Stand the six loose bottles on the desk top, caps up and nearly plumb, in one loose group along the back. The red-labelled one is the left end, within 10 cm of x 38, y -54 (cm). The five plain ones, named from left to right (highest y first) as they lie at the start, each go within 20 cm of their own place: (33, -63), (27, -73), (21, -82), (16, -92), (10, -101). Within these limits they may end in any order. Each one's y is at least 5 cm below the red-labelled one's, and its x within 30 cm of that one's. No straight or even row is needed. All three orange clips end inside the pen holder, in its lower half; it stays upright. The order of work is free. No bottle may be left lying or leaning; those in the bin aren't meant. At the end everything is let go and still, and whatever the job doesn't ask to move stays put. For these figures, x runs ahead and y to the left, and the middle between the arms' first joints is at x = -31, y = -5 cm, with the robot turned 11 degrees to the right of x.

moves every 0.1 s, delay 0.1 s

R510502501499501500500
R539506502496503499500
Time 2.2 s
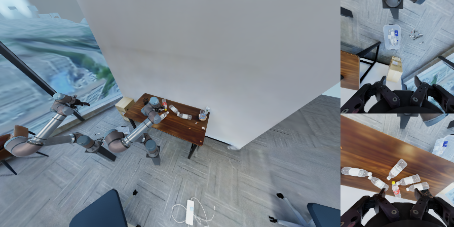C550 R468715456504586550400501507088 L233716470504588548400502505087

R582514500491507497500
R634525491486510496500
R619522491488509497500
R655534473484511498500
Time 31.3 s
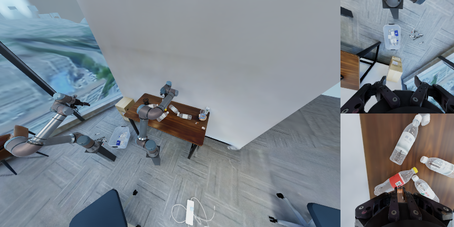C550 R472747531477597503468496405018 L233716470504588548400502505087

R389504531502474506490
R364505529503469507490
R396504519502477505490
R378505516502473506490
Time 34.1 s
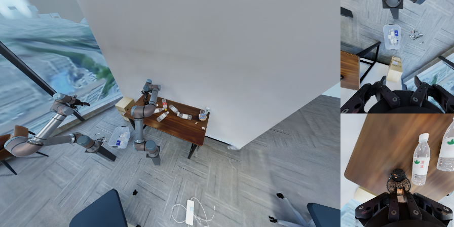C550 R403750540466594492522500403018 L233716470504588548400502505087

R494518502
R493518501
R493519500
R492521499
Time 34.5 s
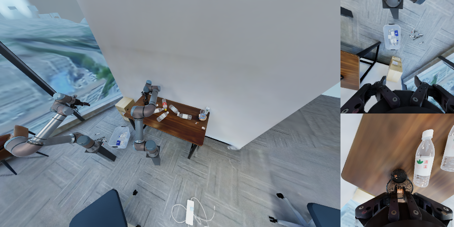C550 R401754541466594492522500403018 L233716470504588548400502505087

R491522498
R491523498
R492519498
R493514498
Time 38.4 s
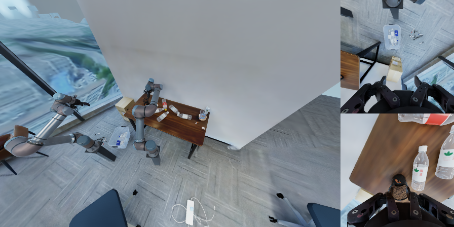C550 R417748544468595496525504403042 L233716470504588548400502505087

R601506505510495496500
R615507500510494495500
R630508494511493494500
R606506493509494495500
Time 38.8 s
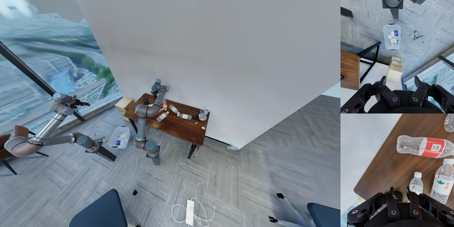C550 R448750545472596503531512406042 L233716470504588548400502505087

R626507485510493494500
R643509474511492492500
R617507476509494493500
R635509464509493491500
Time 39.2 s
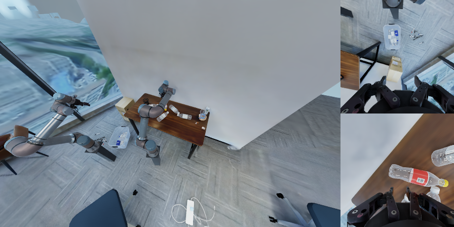C550 R479752542476597510537518409042 L233716470504588548400502505087

R599506471507495493500
R619507458507493491500
R637509442507492488500
R613507450506493490500
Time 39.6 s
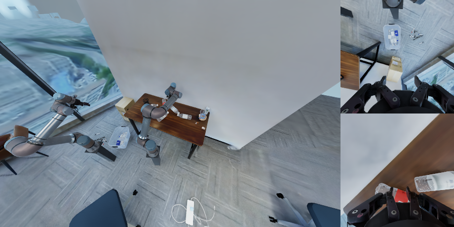C550 R504754534481597514542521412042 L233716470504588548400502505087

R627509434506492488500
R592506449504494491500
R607507432504493489500
R617508415503493488500
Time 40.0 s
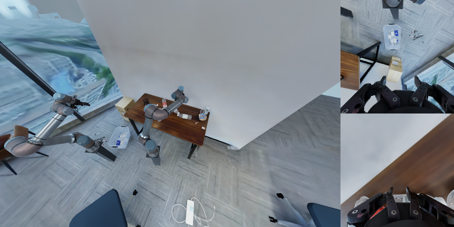C550 R532757521489598517549521416042 L233716470504588548400502505087

R595506428502494490500
R603508413501493488500
R603509402500492487500
R581507420500494490500
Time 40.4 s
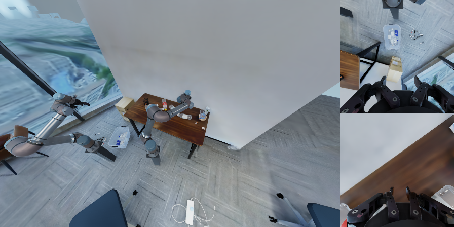C550 R558759502497598519556517419042 L233716470504588548400502505087

R583507408499493489500
R580507402498493489500
R579507393497493488500
R560505415498495491500
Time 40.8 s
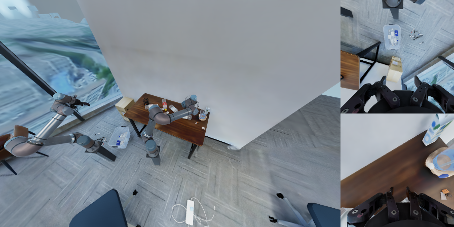C550 R581762476506598518563510423042 L233716470504588548400502505087

R554505415497495491500
R546504421497495492500
R541504424497496493500
R534503433497496494500
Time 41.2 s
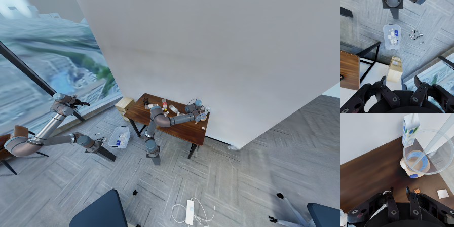C550 R593763457512598516566504425042 L233716470504588548400502505087

R525502448497497495500
R515501466498498497500
R508500480
R504499490
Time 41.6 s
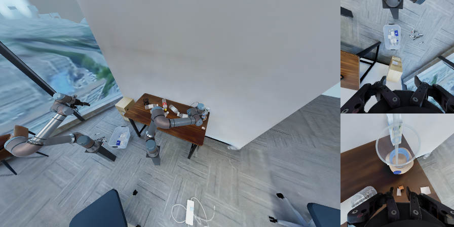C550 R598764447514598514568500426042 L233716470504588548400502505087

R501499495
R500498498
hold
hold
